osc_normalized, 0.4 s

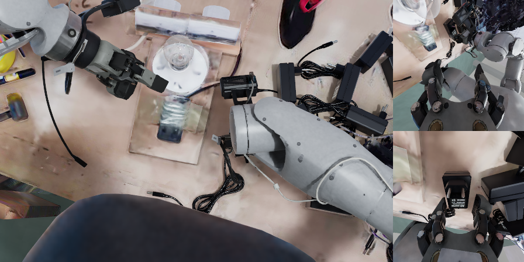R 358 -53 30, 5 2 -100, 43 -90 0, 65. L 361 143 239, -4 -76 -65, 3 -65 76, 73. Camera 191 1 1007, 16 5 -99, 32 -95 0

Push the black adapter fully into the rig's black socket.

[-0.003, -0.003, -0.036, -0.004, -0.004, 0.003, 0.60, 0.000, 0.000, 0.000, 0.000, 0.000, 0.000, -0.19]
